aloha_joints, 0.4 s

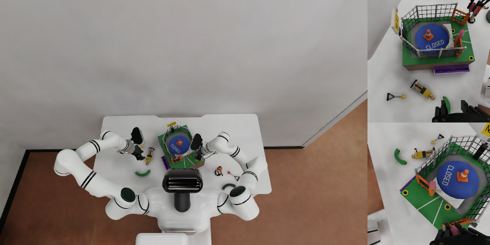R joints 43 97 -104 -106 -120 -98 170, 314 -80 209, 12 32 -94, 94 -35 0, 14. L joints -60 -32 157 105 58 49 -140, 302 243 266, 10 -26 -96, -93 -36 0, 34. Camera -129 -25 1441, 48 2 -88, -1 -100 -2
[-1.039, -0.552, 2.736, 1.834, 1.014, 0.851, -2.437, 0.57, 0.756, 1.689, -1.813, -1.845, -2.090, -1.714, 2.973, 0.23]

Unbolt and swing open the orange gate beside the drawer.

[-1.039, -0.552, 2.736, 1.834, 1.014, 0.851, -2.437, 0.55, 0.689, 1.625, -1.766, -1.843, -2.044, -1.707, 2.887, 0.08]
